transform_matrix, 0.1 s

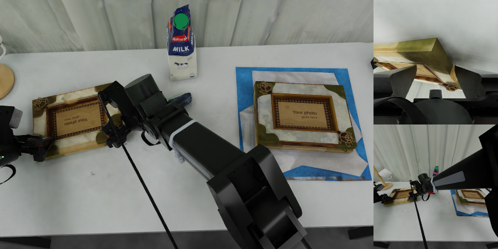R 487 191 25, 28 68 -68, -81 55 22, 66. L 436 379 24, 62 -32 -71, 19 95 -26, 66. Camera 152 -5 702, 44 3 -90, 3 -100 -2
right matrix: -0.521 -0.807 0.277 0.487 -0.492 0.549 0.675 0.191 -0.697 0.215 -0.684 0.025; gripper: 0.066
left matrix: -0.758 0.191 0.624 0.436 -0.029 0.946 -0.324 0.379 -0.652 -0.264 -0.711 0.024; gripper: 0.066

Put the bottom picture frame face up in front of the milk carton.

right matrix: -0.525 -0.816 0.241 0.473 -0.511 0.528 0.678 0.198 -0.681 0.233 -0.694 0.015; gripper: 0.065
left matrix: -0.775 0.192 0.602 0.432 -0.030 0.941 -0.338 0.366 -0.631 -0.280 -0.723 0.017; gripper: 0.065
